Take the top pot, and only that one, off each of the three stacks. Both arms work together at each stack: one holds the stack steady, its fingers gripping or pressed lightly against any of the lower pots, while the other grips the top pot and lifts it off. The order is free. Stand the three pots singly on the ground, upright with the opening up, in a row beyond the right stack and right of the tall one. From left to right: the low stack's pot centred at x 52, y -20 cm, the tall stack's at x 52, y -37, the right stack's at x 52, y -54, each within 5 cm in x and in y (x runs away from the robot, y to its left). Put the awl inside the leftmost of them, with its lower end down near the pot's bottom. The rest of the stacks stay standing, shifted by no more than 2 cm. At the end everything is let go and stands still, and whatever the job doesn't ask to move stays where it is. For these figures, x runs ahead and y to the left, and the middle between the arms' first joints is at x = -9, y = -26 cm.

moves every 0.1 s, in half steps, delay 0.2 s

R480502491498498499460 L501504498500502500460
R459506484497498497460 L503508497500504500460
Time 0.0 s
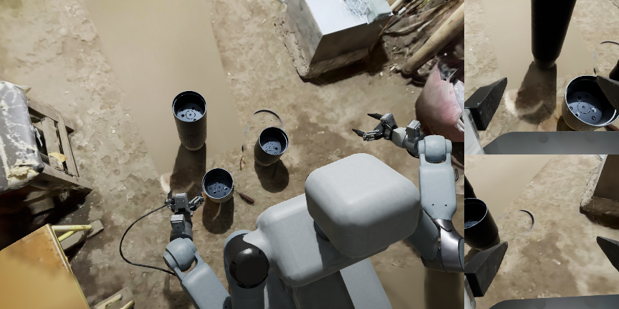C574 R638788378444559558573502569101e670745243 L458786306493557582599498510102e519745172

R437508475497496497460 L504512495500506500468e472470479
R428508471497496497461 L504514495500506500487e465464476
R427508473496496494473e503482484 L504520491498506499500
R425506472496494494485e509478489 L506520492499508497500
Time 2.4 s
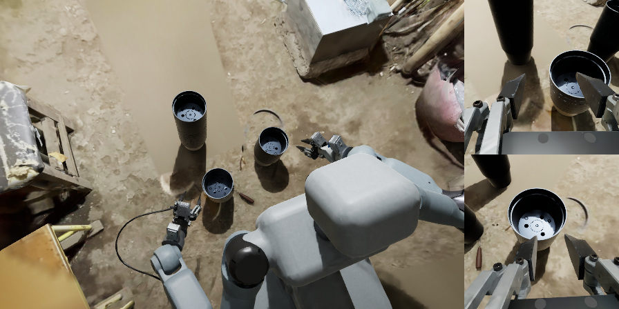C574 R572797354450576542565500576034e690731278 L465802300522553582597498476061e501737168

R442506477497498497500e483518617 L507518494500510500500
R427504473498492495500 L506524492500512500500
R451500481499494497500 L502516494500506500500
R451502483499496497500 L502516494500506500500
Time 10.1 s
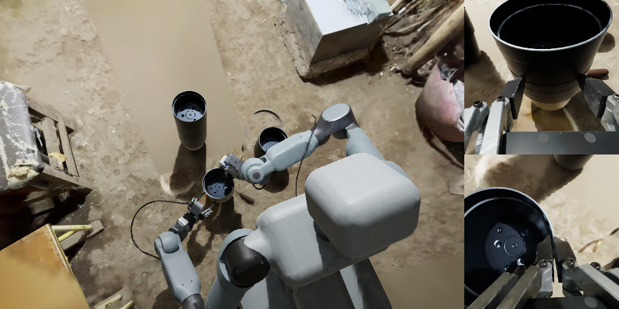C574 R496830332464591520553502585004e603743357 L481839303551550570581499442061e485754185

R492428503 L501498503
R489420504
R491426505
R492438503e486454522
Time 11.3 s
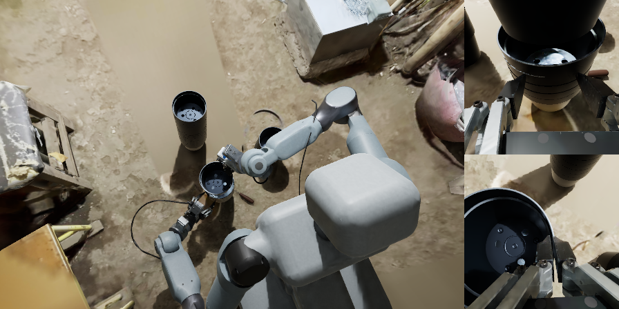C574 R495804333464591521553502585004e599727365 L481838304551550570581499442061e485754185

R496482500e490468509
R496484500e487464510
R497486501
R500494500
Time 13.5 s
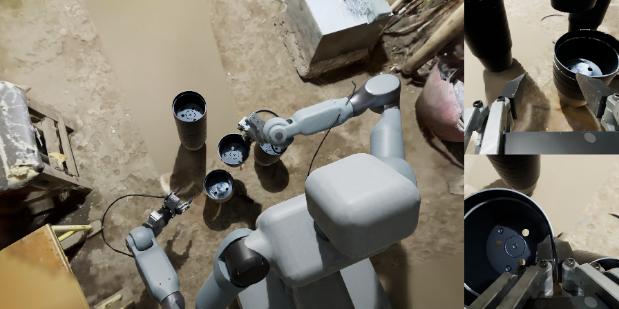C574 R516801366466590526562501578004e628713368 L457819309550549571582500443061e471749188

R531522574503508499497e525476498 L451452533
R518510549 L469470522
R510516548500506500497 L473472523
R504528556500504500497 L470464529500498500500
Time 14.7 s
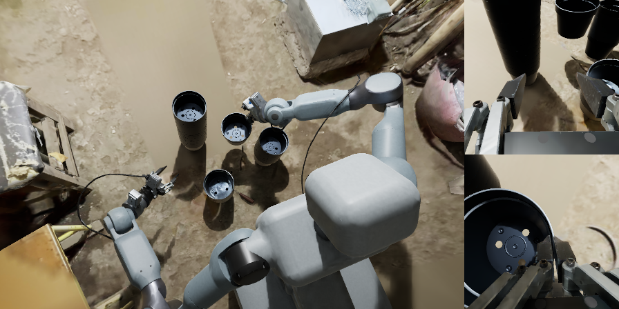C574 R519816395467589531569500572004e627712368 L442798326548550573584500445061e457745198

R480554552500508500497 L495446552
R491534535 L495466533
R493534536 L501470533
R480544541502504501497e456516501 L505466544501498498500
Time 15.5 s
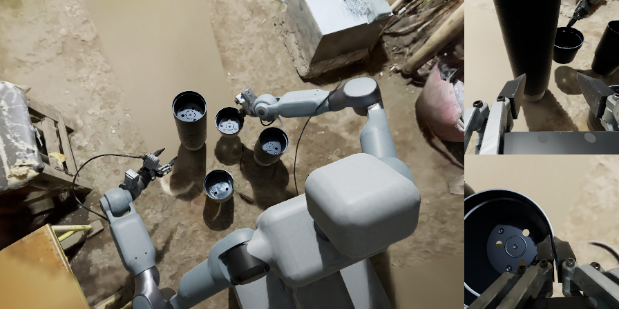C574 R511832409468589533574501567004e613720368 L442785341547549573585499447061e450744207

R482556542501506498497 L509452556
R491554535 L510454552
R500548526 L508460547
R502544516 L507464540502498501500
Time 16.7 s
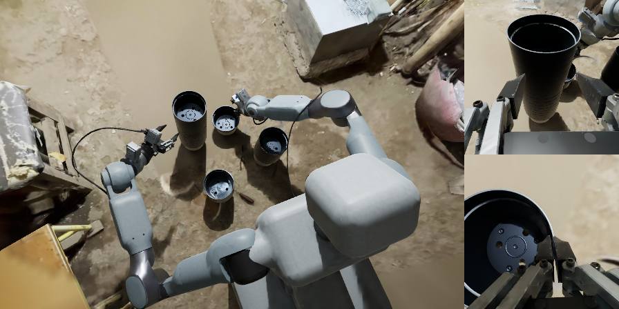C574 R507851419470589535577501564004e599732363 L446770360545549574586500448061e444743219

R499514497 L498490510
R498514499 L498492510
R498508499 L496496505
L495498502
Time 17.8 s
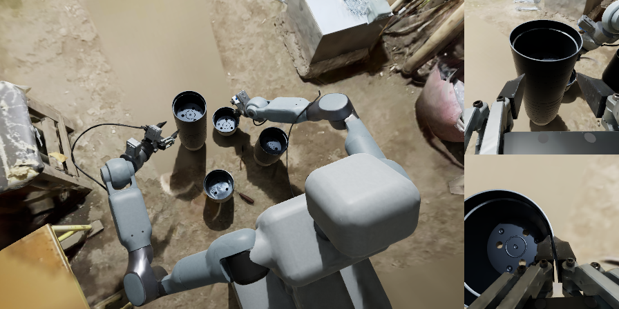C574 R507854419470589535577501564004e598734362 L446769362545549574586500448061e442743221

R500500500500500500525
R500500500500500500508
hold
hold
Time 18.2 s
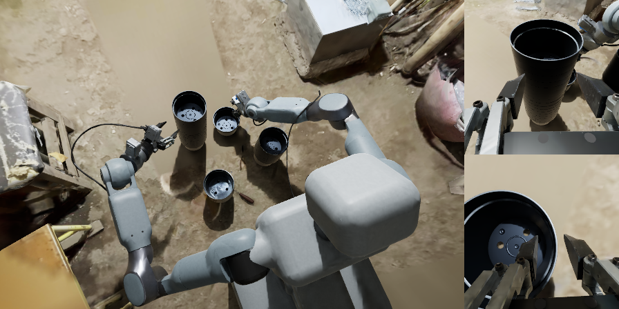C574 R507854419470589535577501564033e599734362 L446769362545549574586500448061e442743221

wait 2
R500478500
R500458500
R490420498502496501500
R481396494
R470384485499492502500
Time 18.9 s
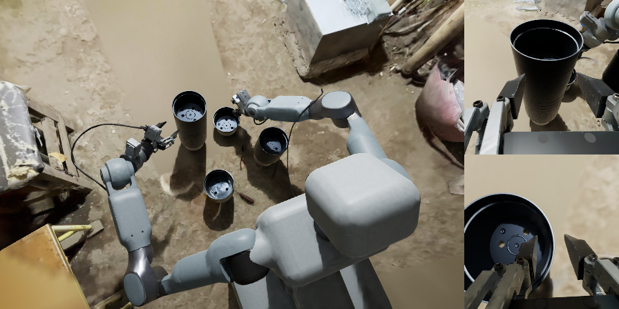C574 R508847419471589535577500564033e602730364 L446769362545549574586500448061e442743221

R463386480499488502500
R463388480501486503500e517452516
R465388481502486501500e513450514
R465388481500488500500
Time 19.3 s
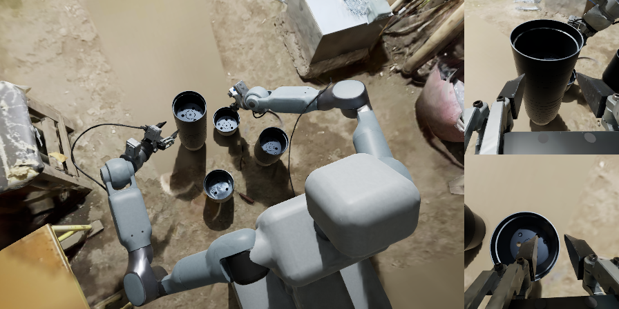C574 R503825416468589533572500569033e606719368 L446769362545549574586500448061e442743221

R462386482499488502500
R465386485501488503500
R470388485502488501500e496424509
R469386482502488501500e489418506
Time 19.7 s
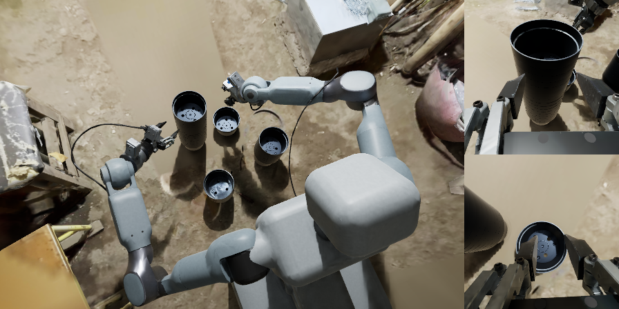C574 R496804412465589530567501575033e607709370 L446769362545549574586500448061e442743221

R467386486503488499500
R467390481503488499500
R467390481502488501500
R466388483502488501500e469364482
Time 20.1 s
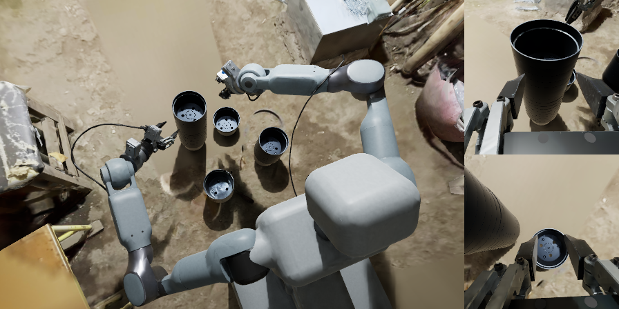C574 R491783409464589527561501579033e605692370 L446769362545549574586500448061e442743221

R469388487503488499500e460350467
R464418489505490498500
R463454491505494498500
R466482479501494498500
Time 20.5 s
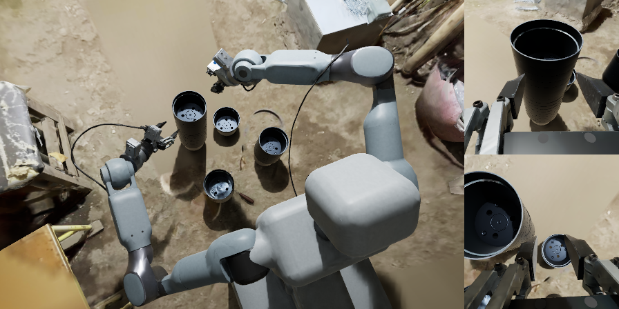C574 R482762405460588525554501584033e599673367 L446769362545549574586500448061e442743221

R470482485
R485486496
R487500494500498500500
R487508494e477480488
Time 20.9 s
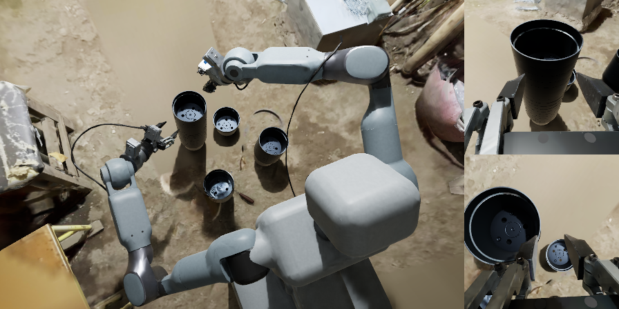C574 R476759401460589524552500585033e592667364 L446769362545549574586500448061e442743221

R484510491e472478484
R491506496503498499500
R492502499
R491504496
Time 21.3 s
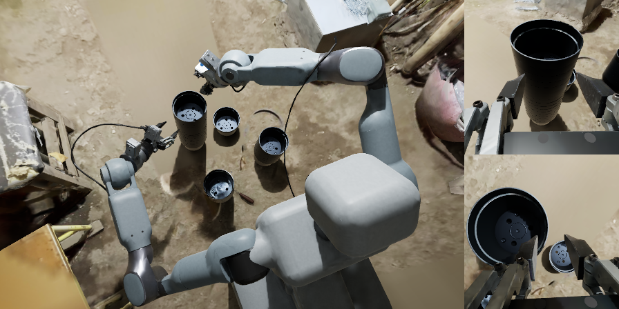C574 R474761400460589523551501586033e589665362 L446769362545549574586500448061e442743221

R490506493501498498500
R492508494e483492493
R493506497e486490492
hold
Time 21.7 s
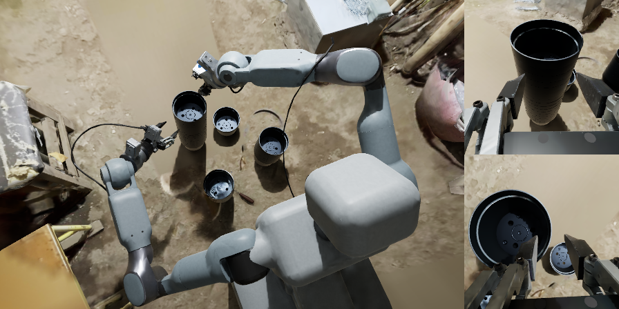C574 R472763398460589523550500587033e587665362 L446769362545549574586500448061e442743221

R499496502
hold
hold
hold
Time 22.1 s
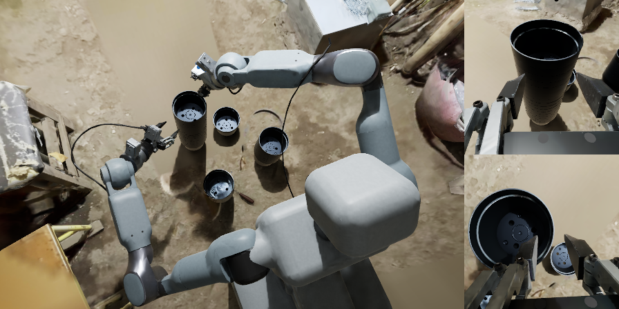C574 R471762398460589523550500587033e585665361 L446769362545549574586500448061e443743222

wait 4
R498506504499500502500 L502516505
R497512507498500504500 L504532511
R495524511499500506500 L508556517
R497528516499502508500 L507566518498498499500
R498526510498502506500 L506558516
R495528511498500506500 L511542520
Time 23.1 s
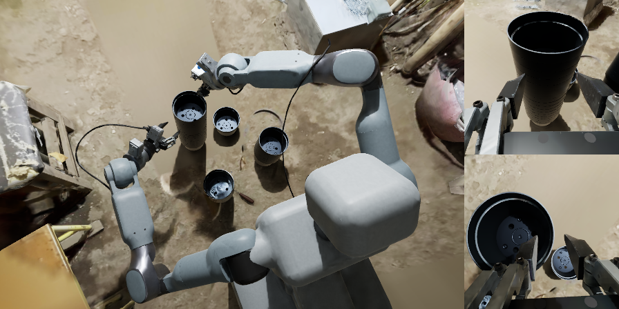C574 R470765400456587523550502587033e586667362 L447778365545549575586499449061e444746223

R493530512499500508500 L511532524
R496532514498502506500 L514528523
R501520507 L507518514
R496516505 L507506514
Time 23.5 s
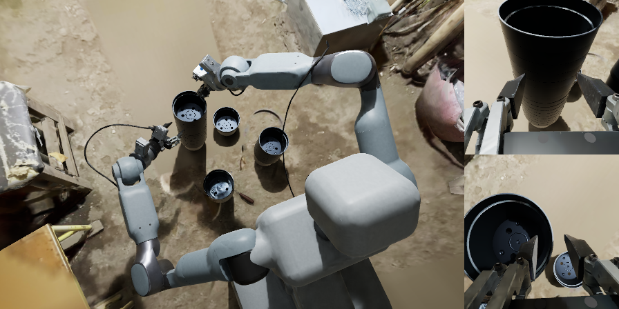C574 R469771402453585522550505586033e586671364 L449785369545550574586499449061e446749227

R493518506 L506500516
R494520504 L511500516
R496516505 L508500512
R497514503 L506500511
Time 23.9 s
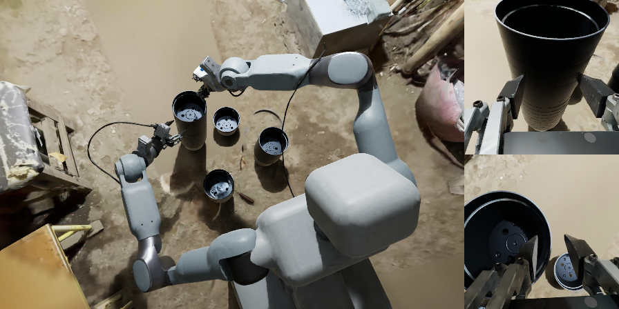C574 R468774403453585522550505586033e585673364 L450785371545549575586499449061e446751229

R497516503 L504500511
R497516503 L505500509
R497514503 L506500507
R497510501e504516506 L506500507
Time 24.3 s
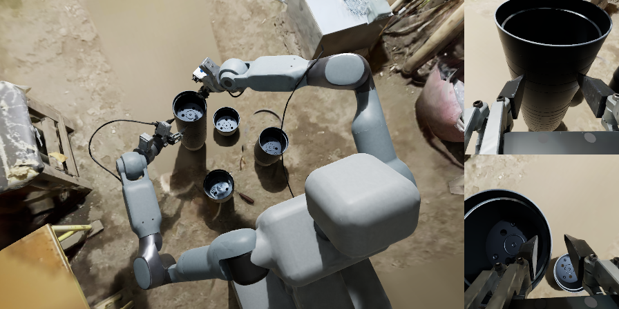C574 R467776403453585522550505586033e584675364 L451785373545549575586499449061e446751230

R499506502e505512504 L505502504
L504502502
hold
hold
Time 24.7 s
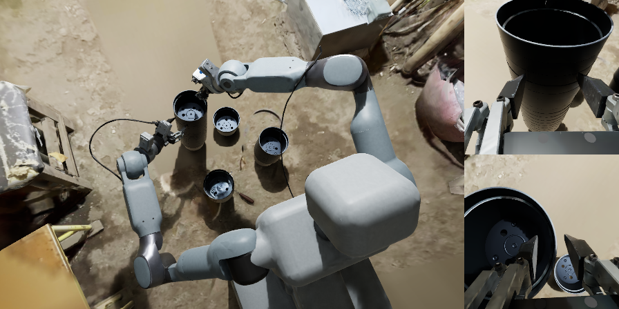C574 R467777403453585522550505586033e584677365 L451784373545549575586499449061e446751231

hold
hold
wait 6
R500500500500500500466
R500500500500500500466
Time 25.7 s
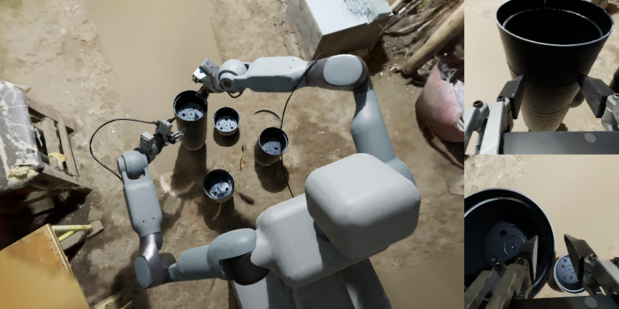C574 R467777404453585522550505586033e584677365 L451785373545550575586499449061e446752231

R500500500500500500477
hold
hold
hold
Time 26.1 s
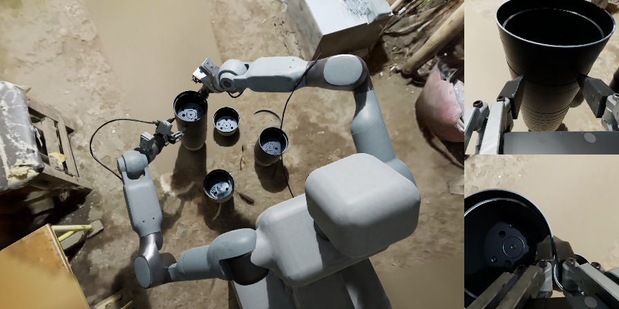C574 R467777404453585522550505586004e584676365 L451785373545550575586499449061e446752231

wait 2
R501484498 L499500502
R503468499 L501498503
R503442499
R503426499 L499498502
R503420499
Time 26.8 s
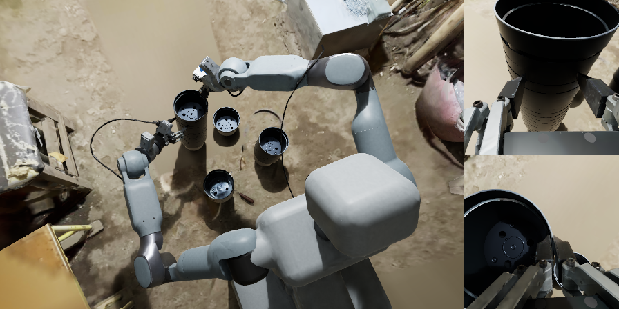C574 R468772403453586522550506586004e586674364 L452785374545550574586499449061e446752231

R504426500
R503440499
R502452501
R501468498
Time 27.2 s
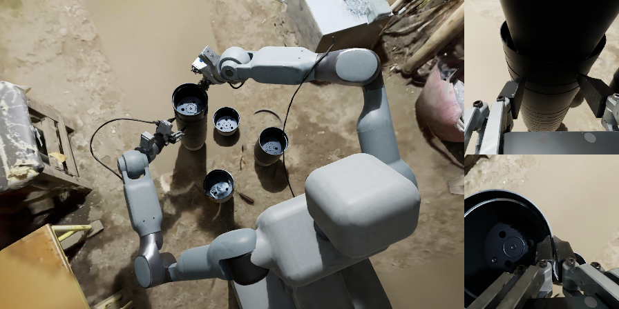C574 R469759403453585522550506586004e588667363 L452785374545550574586499449061e446752231

R502472501
R503474499
R500474500
R500478500
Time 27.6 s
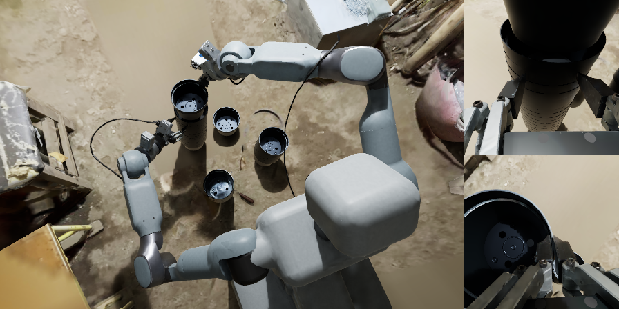C574 R469753403453585522550506586004e590664362 L452785374545550574586499449061e446752231

R500482500e498474488 Le493490497
R502482501e497472486 Le493490497
R501482503
R500486500
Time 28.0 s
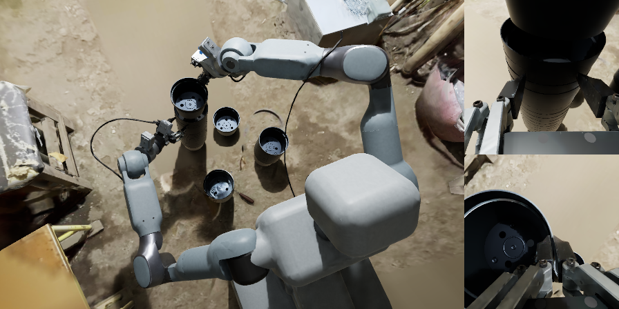C574 R469750403453585522550506586004e590661361 L451785374545550575586499449061e446751231

R499490497
R499492497
R501494498e499488493
R500496500
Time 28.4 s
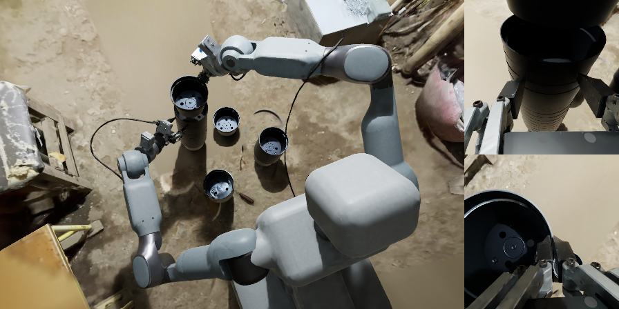C574 R470748403453585522550506586004e590659360 L452785374545550574586499449061e445751231

hold
hold
hold
hold
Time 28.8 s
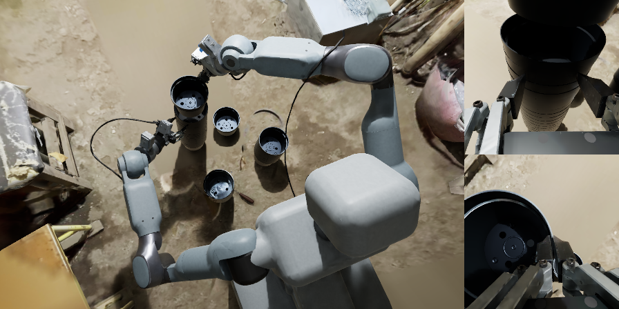C574 R470748403453585522550505586004e591658360 L452785374545550575586499449061e445750230

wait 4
R519500506 L495498491
R540500513500504500497 L489498480
R562502522500508500497 L490498467
R569502521501506498497 L498502460
R573504518499506497497 L501504457
R572504520499506497497 L515508461
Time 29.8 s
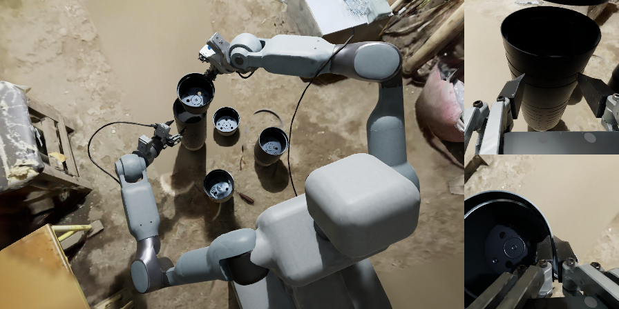C574 R480748407453585524553505585004e598656360 L450784368545549575586499449061e445749226

R572506520501506498497 L527512464
R573506523501506498497e548478490 L539514465
R572514520498506499497e542478490 L539514465
R571520522499508497497 L540514467
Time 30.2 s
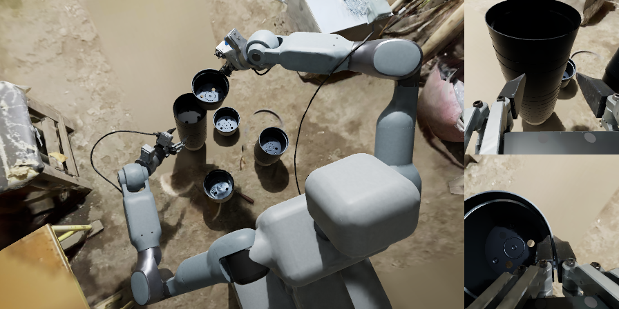C574 R494748411455586526557505582004e608654360 L454787361544550575586499449061e447747218

R573526523499508497497 L542516468
R566534518501506498497 L543516471
R562540518500506500497e528496497 L545516471500502500500
R560548513499506497497e519496495 L544516473
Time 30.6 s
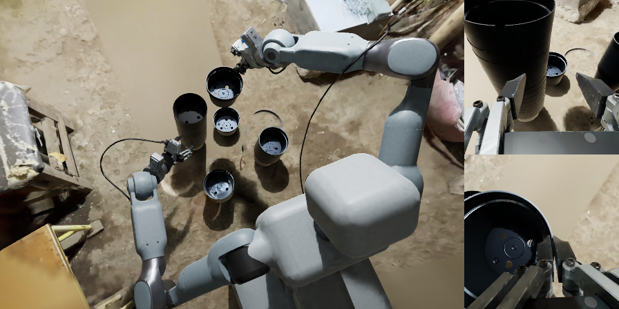C574 R507752416457586528561504579004e616652359 L462790355544550575586499449061e450747210

R556552516499506497497 L544516478
R550558515499508497497 L548516479
R548566510499508497497 L549516482500502500500
R541572507499506497497 L548516484
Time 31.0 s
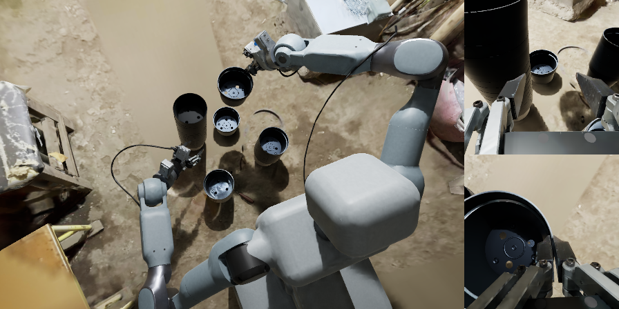C574 R518761420459586530565504576004e620654360 L471794350545550574586499449061e454747205

R534574506498506499497 L549516486
R533576505496506498497e496528515 L554518486
R533576505497508497497e494532515 L554518491500502500500
R528576506499508497497 L553518492
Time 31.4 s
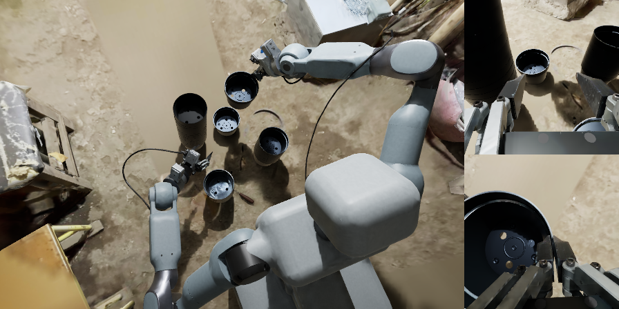C574 R524775422461586532568504573004e621660362 L480797347545550574586499448061e457749202

R524578506499506497497 L553518494e526522496
R527578507499506497497 L553518494e526522496
R528576510499508497497 L552518496501502498500
R527576507499508497497e508556517 L552518496
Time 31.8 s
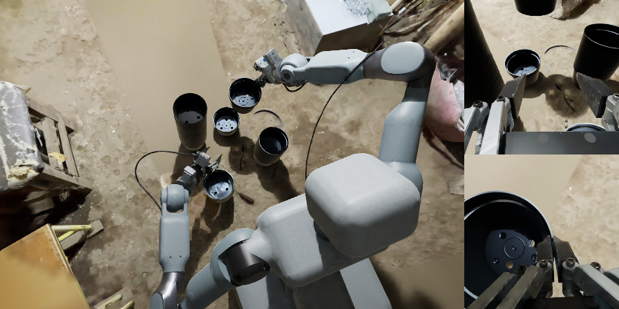C574 R529789423463587533571503570004e621667365 L490800346545550574585500448061e461752200

R527576507499508497497e511560516 L552518496
R525576507498508499497 L554516495
R525572508500508500497 L553518494
R527574509501508498497 L553518494498502499500
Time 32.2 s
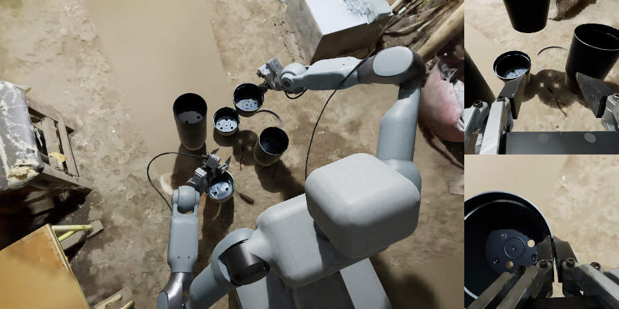C574 R534804425466588534575503566004e620677368 L499804346546549574585500447061e465755200

R527576507499506497497 L552518496
R527576507499506497497e505562509 L551516498
R528574510499508497497e508566506 L554516497
R527576507498508499497 L554516497500502500500
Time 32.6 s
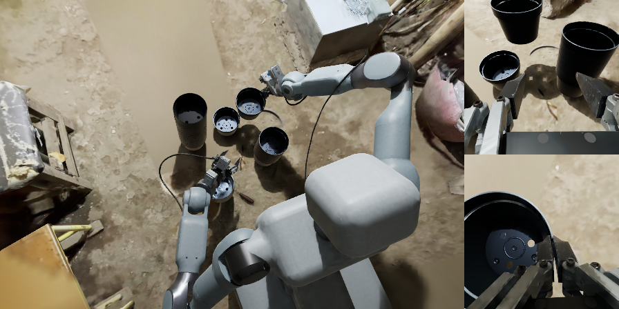C574 R538818427468588536577502563004e619686370 L509808345547550573585499447061e469757200

R525574508500508500497 L553518494
R525574508501508498497 L552518496
R524576506499506497497 L556518496
R522570505499506497497e499560497 L552518496
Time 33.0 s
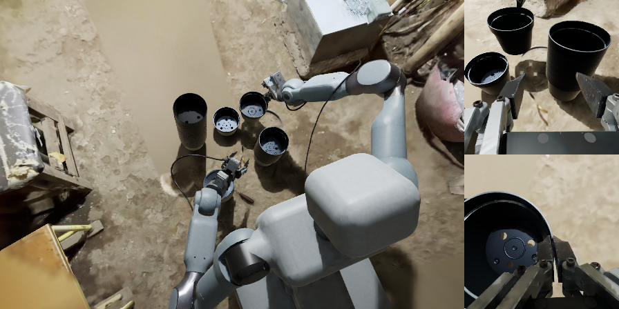C574 R543832428471588538581502559004e619698371 L519811345547550573584500446061e473760200

R519564506e502560494 L550516495
R512556503 L543516497500502500500
R509546504 L539514495
R504536502 L527512498e524512499
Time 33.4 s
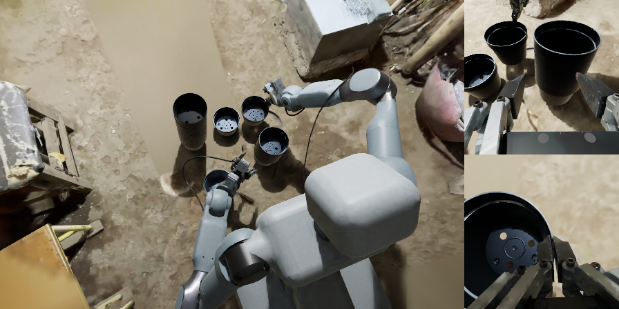C574 R546844429473588538582501557004e618707370 L529814344548549573584499445061e477763200

R504530502 L520510500e522512499
R504526502 L516510498
R502522501 L511510496
R502518501 L508508497
